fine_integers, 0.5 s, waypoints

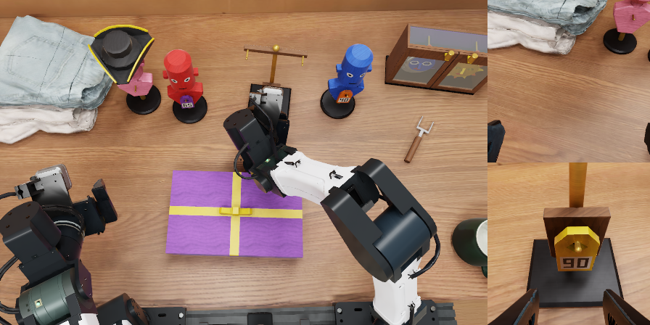R 443 -28 74, 84 -14 -52, -17 -98 -1, 41. L 231 325 195, 78 16 -60, 23 -97 4, 91. Camera 34 33 899, 33 -1 -94, -2 -100 0
44310,-2820,7370,26587,-2420,15056,4111,23085,32466,19533,-27266,-3462,-13710,9120

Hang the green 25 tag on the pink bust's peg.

34357,-14501,13939,26869,-2487,14768,4210,21147,38648,16181,-26828,-11991,-9485,9120
